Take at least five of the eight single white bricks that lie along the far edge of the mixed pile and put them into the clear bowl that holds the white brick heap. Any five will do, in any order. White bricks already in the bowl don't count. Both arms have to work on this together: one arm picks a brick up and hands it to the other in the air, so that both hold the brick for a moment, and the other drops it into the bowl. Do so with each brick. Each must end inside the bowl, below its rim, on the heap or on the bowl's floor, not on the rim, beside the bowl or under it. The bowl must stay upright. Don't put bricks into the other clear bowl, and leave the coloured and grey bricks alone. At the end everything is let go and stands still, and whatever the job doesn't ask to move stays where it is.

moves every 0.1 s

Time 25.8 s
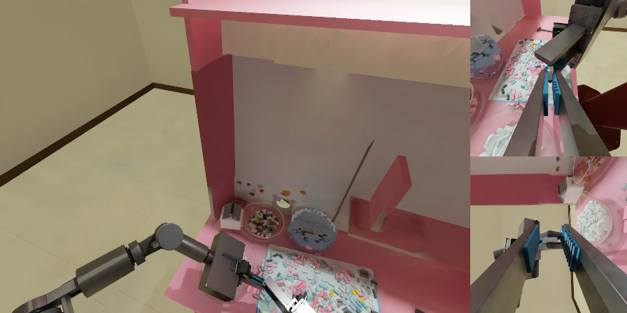C541 R520668310439500579500600499027e603626215 L518670308580557482477500403005e411617278 E500541

hold
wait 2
R514503501499500495500 L494501502
R527506502498499490500 L488500503
R537515510496499477500 L483503508503499505500
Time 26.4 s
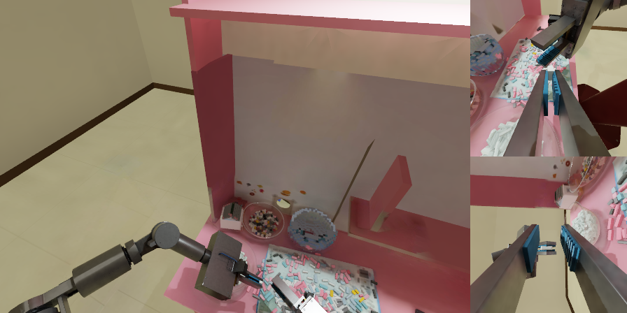C541 R528670312439509579512599498027e606625212 L515671309580558482478501403005e409617278 E500541

R540522518494498465500 L480506512506498509500
R541523520493498462500 L482508513509498512500
R540522520493498462500 L485509513510497513500e501504495
R539523520493498462500 L488509513511498513500e508506492
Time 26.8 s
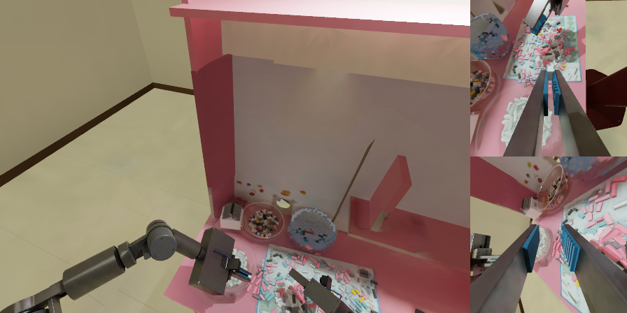C541 R545680320453549574564576491027e598624205 L507674315569573494480510402005e407617277 E500541

R539522521494498462500 L489509513510498513500
R539521522494498462500 L490508513510497513500
R540520523494498461500 L490508513510497514500e516506492
R533517520495498467500 L490508513511498514500e521507489
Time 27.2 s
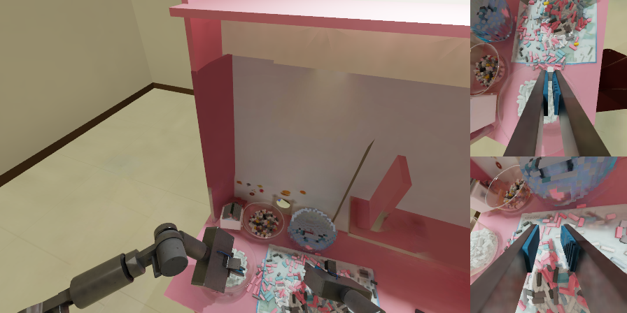C541 R561690329485573567595529489027e583628214 L503678321553585508481521404005e412619275 E500541

R527514517496499473500e497505528 L490509513510498513500
R520514512497499480500e507504523 L490510513510498513500
R516513510499498485500 L490511513510497513500e521505489
R509512505499499492500 L491515511509498511500e523507484
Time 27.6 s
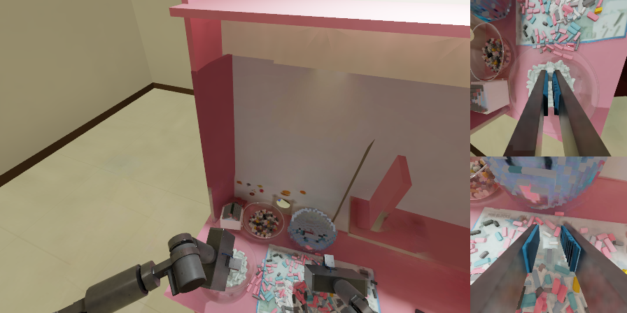C541 R569695333504577564599504490026e582629222 L499682326537590521480530407005e418620273 E500541

R503510502500500497500 L492520509507498510500
R501508501e510501505 L496519505504499506500
R500507500e512501505 L500516501
R501504500 L501508500e505503492
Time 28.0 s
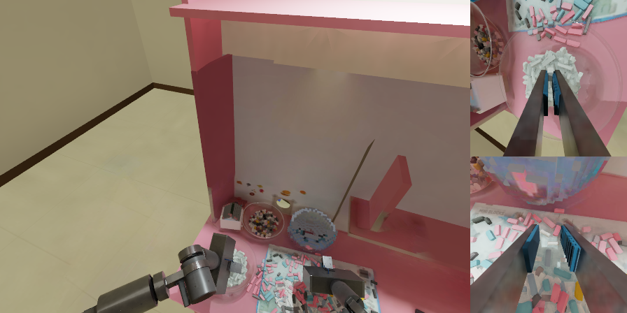C541 R569699333506577564599501489026e584630224 L497690328528592528478534409005e423621269 E500541

L500502500e504503493
hold
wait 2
R501501500
R503503500
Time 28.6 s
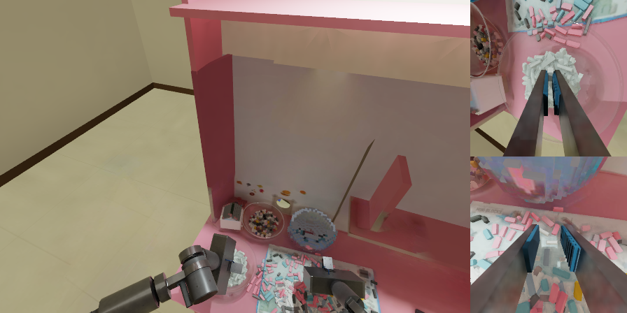C541 R570700333506577563599501489026e585630224 L497690328529592528478534409005e424622268 E500541

R502506500
R501509500
R500507500e508500504
R500505500e509500504
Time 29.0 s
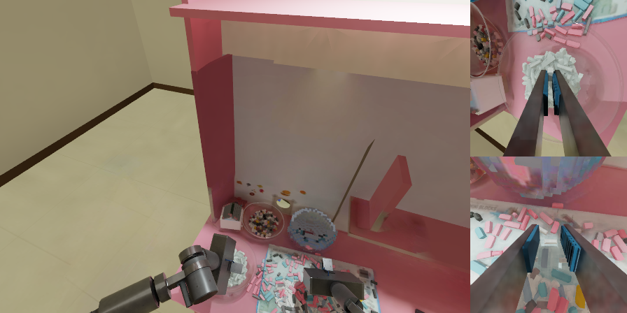C541 R570703333506577563599501489026e586630225 L497690328529592528478534409005e424622268 E500541

R501503500
hold
hold
hold
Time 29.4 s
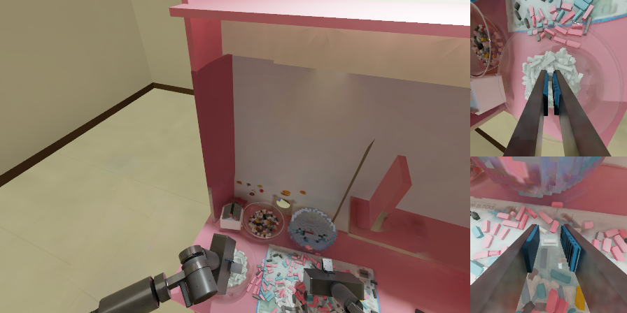C541 R571703333507577563599500489026e587630226 L497690328529592528478534409005e424622268 E500541

R500502500 L500500500500500500516
R499503500 L500500500500500500516
R499503500 L499500500500500500506
R500504500
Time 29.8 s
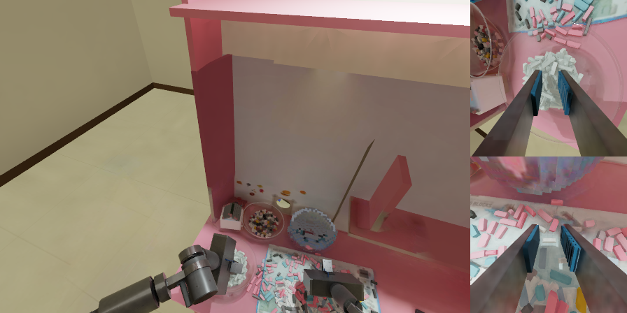C541 R571704333507577563599500489026e587630226 L497690328529592528478535409020e424622268 E500541

R500504500 Le504502494
R500503500 Le505502494
R500503500e506500504
R500503500e507500504
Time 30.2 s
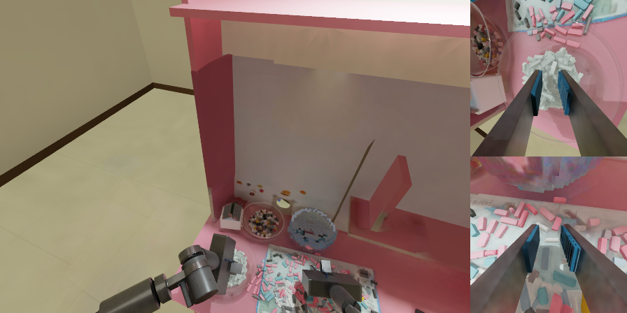C541 R570706333506577564599501489026e588630226 L497690328529592528478534409020e425622267 E500541

R501504500
R500503500
hold
hold
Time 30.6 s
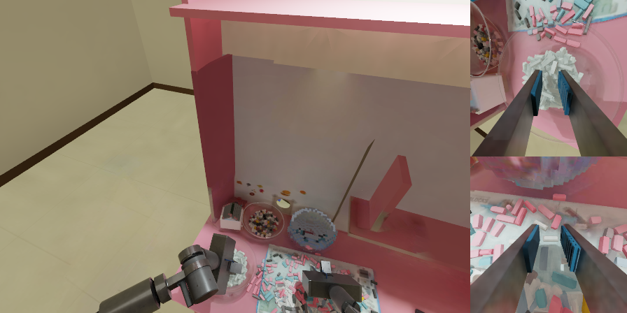C541 R570707333506577563599500489026e588630227 L497690328529592528478534409020e425622266 E500541

hold
hold
R500500500500500500484
R500500500500500500484
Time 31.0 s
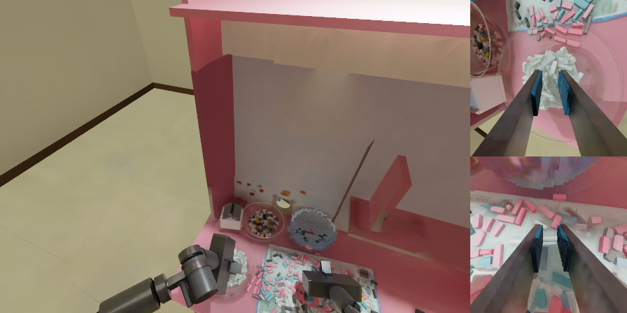C541 R570707333506577563599500489018e588630227 L497690328529592528478534409020e425622266 E500541

R500500500500500500493
R500500500500500500494
R500500500500500500494
R500500500500500500504 L500489500
L500477500
R500485500 L504471492493502490500
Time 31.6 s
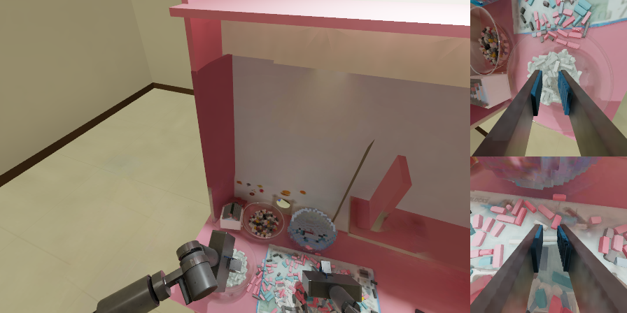C541 R570705333506577564599501490018e589630226 L498683327532591526479533408020e424622267 E500541

R500471500 L506470485486503481500
R484464492502501515500 L504479483482503477500
R468462484504502529500 L507486480481505475500
R461469480505502535500 L508489480481505475500e475497507
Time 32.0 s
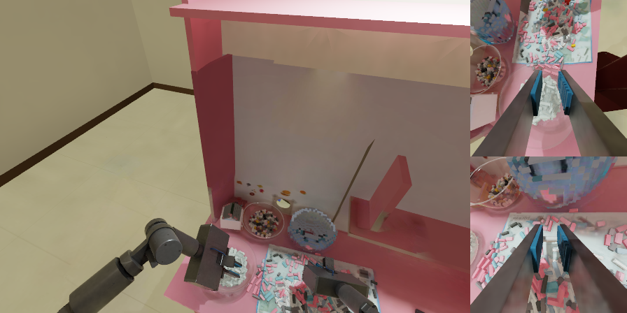C541 R560690330486573567595529489018e592629218 L501675319562579500480516403020e416623268 E500541

R459477479505502537500 L510489481481504475500e481496509
R459480478505502537500 L514491483485503480500
R459479478506503537500 L519492485488502484500
R459478479506503538500 L520495489493501491500
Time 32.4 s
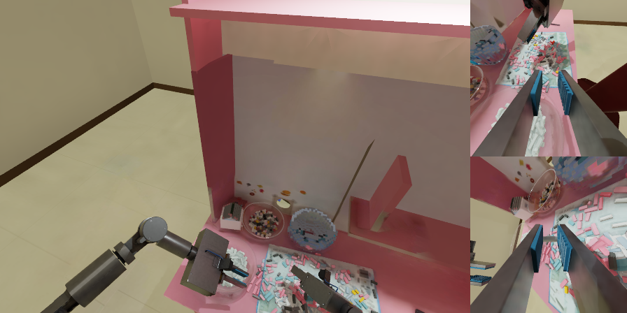C541 R543680322454549574564576490017e598625207 L506672312579558482477501403020e413621271 E500541

R459478479506502538500 L518498494497500497500
R460478480506502538500 L514500496
R459477479506502538500 L510500497
R468481484505502530500 L507499498e497498504
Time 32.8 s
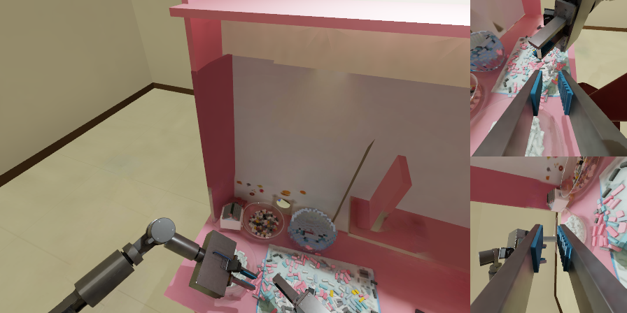C541 R527672313440516578520598496017e602625208 L511672310581556481477500403020e416621271 E500541

R475486488504502523500 L505500499e494498505
R486491494502501512500 L502501499
R496497499
hold
